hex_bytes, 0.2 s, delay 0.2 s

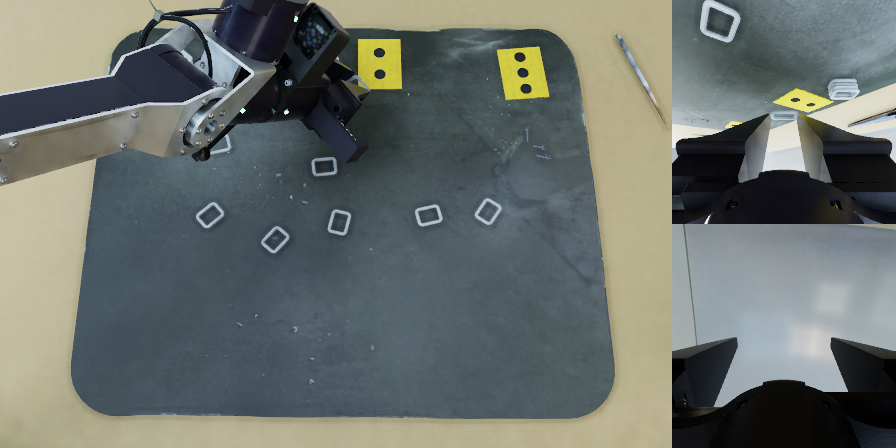R 350 532 244, 18 -2 98, -98 12 18, 88. L 10 658 386, 57 70 43, -59 -1 81, 24. Camera 706, -1 94 35, 100 1 0

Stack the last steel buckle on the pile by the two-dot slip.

800800800800800800000803845810800800800CCA
